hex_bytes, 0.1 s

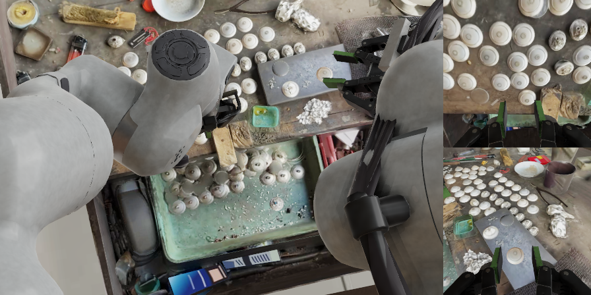R 190 1053 400, -81 50 31, 36 0 93, 44. L -47 1069 294, 0 100 0, 96 0 27, 40. Camera 1101, 0 97 24, 100 0 0

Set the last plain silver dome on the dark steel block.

8047F37578137DE7F27F67FF8018198008008008AC
